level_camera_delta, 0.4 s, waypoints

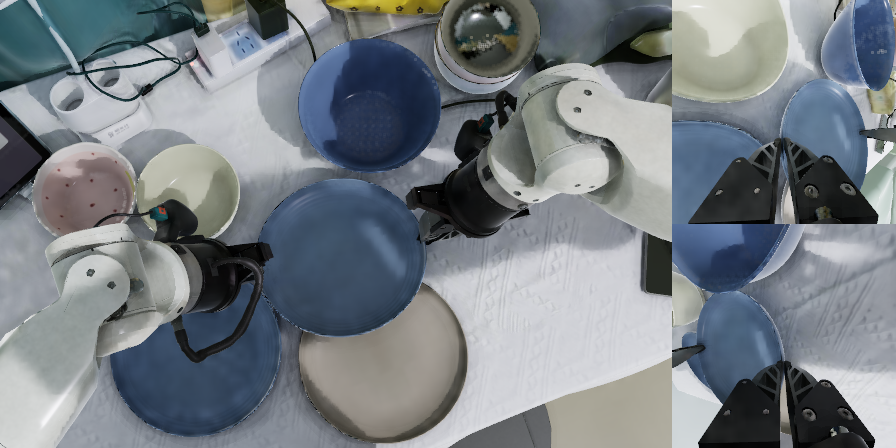R 105 891 200, -44 88 -19, 89 45 4, 2. L -93 901 165, 46 86 24, 82 -51 24, 3. Camera 965, 0 97 24, 100 0 0

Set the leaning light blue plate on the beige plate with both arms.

R499490493503500502498 L501489495503500500497
